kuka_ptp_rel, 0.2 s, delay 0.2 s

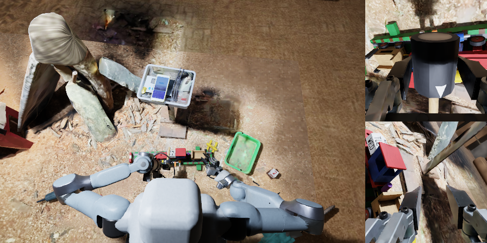R joints -52 15 -46 113 -7 7 30, 349 -149 279, 72 61 -33, 61 -34 72, 32. L joints 33 -32 38 -126 61 -28 56, 293 80 240, 18 -34 -92, 17 93 -31, 50. Camera 25 -30 1568, 40 1 -92, 3 -100 0

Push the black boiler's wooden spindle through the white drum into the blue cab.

R: PTP_REL {A1 1.14, A2 -0.95, A3 0.36, A4 -1.03, A5 -3.93, A6 2.35, A7 -0.94}
R: GRIP(32.0)
L: PTP_REL {A1 -1.86, A2 -3.35, A3 -0.22, A4 0.36, A5 -0.71, A6 -0.81, A7 1.36}
L: GRIP(8.2)
